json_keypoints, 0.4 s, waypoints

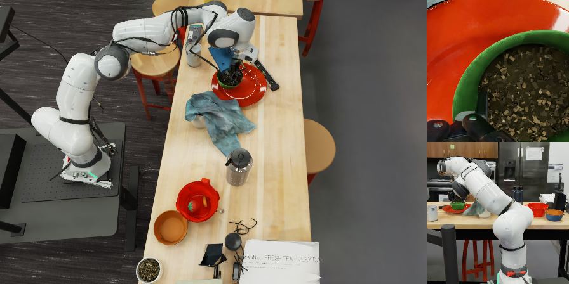R 662 276 58, -13 1 -99, -34 94 5, 74. Camera 527 -544 1040, 3 45 -89, 100 -8 0
{"arm": {"points": [676.9, 275.7, 177.1, 677.5, 232.2, 55.8, 646.0, 320.4, 60.3]}}

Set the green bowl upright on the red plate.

{"arm": {"points": [678.6, 277.0, 160.5, 679.1, 230.0, 37.7, 643.0, 331.1, 46.0]}}
